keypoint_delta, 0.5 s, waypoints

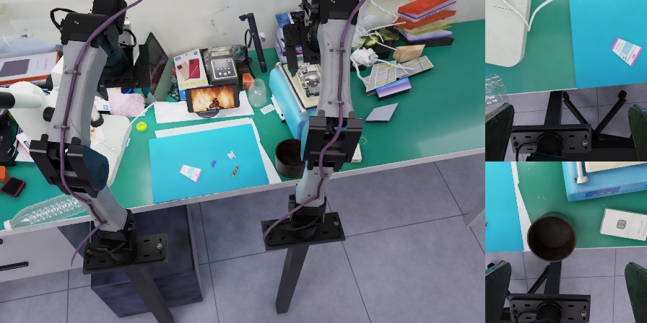R 165 717 759, -8 87 48, 99 1 15, 87. L -274 729 691, -4 90 43, 100 1 9, 87. Camera 1037, 0 83 56, 100 0 0

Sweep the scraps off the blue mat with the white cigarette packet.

R505528497520501519522501479 L539524493513499484523499521
